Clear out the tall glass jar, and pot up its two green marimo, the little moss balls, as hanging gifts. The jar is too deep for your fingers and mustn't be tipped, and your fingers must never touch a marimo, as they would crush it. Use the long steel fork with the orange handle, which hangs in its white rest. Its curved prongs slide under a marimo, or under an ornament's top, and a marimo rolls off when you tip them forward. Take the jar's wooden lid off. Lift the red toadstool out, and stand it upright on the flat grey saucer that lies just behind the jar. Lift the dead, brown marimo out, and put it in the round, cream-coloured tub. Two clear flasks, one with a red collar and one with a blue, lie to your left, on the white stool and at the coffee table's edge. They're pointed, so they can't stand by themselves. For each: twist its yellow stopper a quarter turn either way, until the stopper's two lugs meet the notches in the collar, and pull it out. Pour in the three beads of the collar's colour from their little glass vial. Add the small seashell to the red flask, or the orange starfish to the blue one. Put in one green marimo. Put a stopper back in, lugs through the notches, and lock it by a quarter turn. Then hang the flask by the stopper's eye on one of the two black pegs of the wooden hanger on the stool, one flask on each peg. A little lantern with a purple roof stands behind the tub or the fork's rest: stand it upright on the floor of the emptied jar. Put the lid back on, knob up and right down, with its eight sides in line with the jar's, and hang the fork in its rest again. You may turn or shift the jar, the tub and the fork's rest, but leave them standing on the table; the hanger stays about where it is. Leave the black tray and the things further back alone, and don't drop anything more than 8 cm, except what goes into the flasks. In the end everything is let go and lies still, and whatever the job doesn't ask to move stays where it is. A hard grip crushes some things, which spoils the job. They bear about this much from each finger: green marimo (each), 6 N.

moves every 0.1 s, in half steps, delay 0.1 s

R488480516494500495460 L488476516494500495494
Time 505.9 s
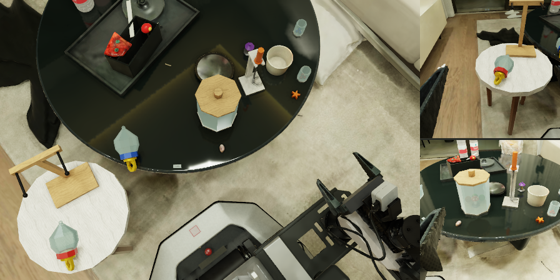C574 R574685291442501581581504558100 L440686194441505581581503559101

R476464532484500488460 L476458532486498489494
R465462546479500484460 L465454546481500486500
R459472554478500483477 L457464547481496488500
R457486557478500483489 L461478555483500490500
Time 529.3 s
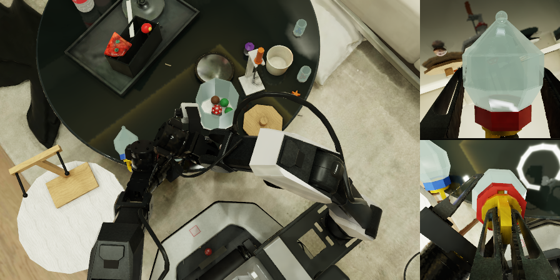C574 R486716313467587535594532509008 L483731315535566567432469566066

R500494497
R502486497
R505478496
R509466494
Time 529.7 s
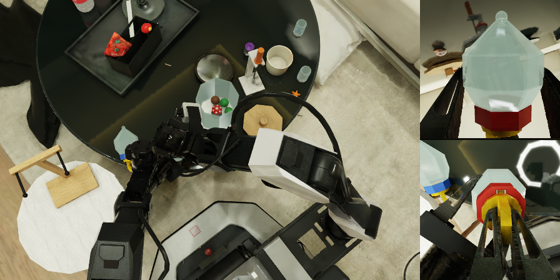C574 R486716313468588535595532506008 L483731315535566567432469566066

R511460496
R507470498
R501484498
R500494500
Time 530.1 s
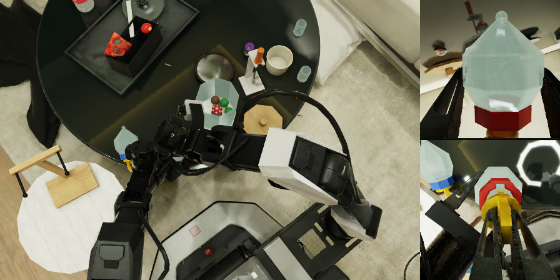C574 R488711312468588535594532506008 L483731315535566567432469566066

hold
hold
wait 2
R530500497
R558502496
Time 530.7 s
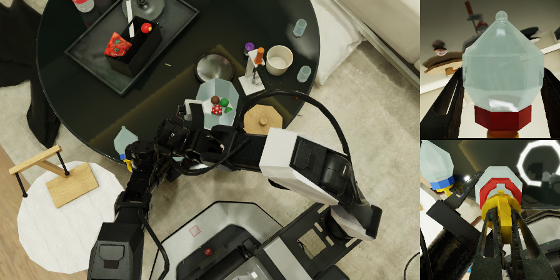C574 R488710312467588535594533506008 L483731315535566567432469566066

R578504499
R580502507500500497493
R578506513501498496493
R577508518
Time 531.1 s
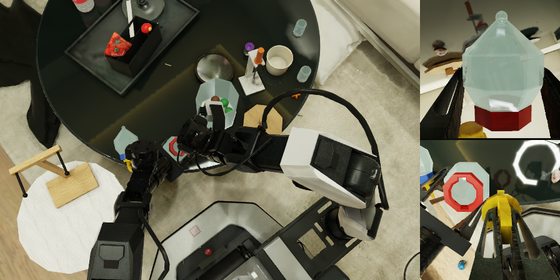C574 R499711312468588534595532506008 L483731315535566567432469566066

R577510521500498497493 L503496500495506486490
R576512522498498496493 L503492500489512474490
R574512525501498496493 L496494499485514471490
R574514528501498496493 L489496502485512471490
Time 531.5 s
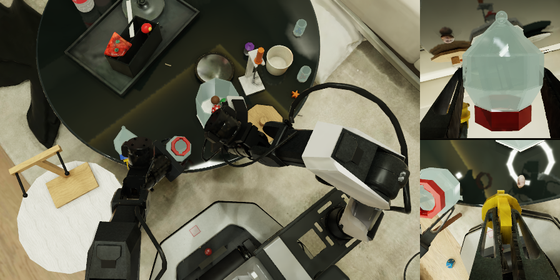C574 R515714316469589533595529510008 L485729314547564561434480572066

R571516531499498494493 L492494501487514470490
R572516534499498494493 L493494500487514470490
R569518537498496493493 L493500500490508483490
R568520539499496492493 L492506501494502495490
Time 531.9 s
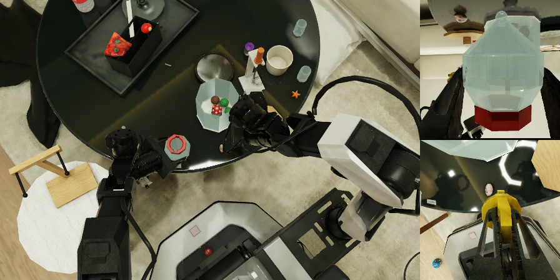C574 R527716322471590532596526513008 L485727314564557551439498579066

R565520544500496493493 L498506499
R562522544499496492493 L501504498
R559524547497496490493 L500504497
R555528549497496490493 L501506496
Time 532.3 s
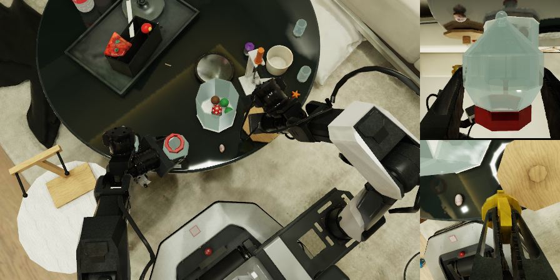C574 R539719330474591531596521519008 L484727315565557550439500579066

R552528554497494490493 L500504497
R551528556497494490493
R547528558497494490493
R544528558497494490493
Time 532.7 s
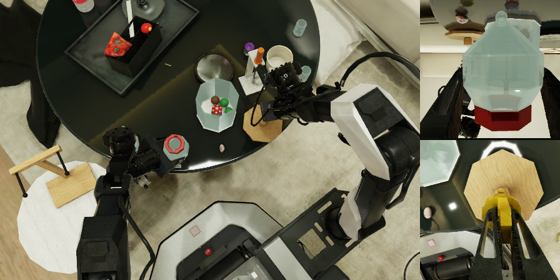C574 R548724340478593529596515524008 L484727314565558549439501579066

R540530560498492489493
R539530562498492489493
R535532564497492488493
R533532565497492488493
